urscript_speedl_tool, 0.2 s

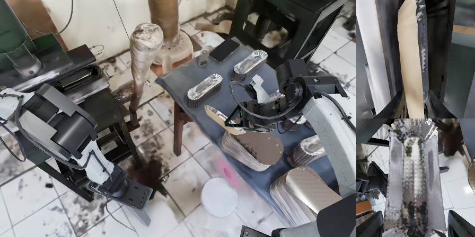R 165 559 329, -64 75 14, 77 62 18, 63. L -538 643 441, -37 75 54, -43 -66 62, 22. Camera 790, 0 85 53, 100 0 0

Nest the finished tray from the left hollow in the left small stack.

speedl(in_tool([0.000, 0.001, 0.003, 0.02, -0.02, 0.01]), a=5) # right
rq_move(124) # right
speedl(in_tool([0.000, 0.008, -0.004, 0.00, 0.03, 0.00]), a=5) # left
rq_move(199) # left
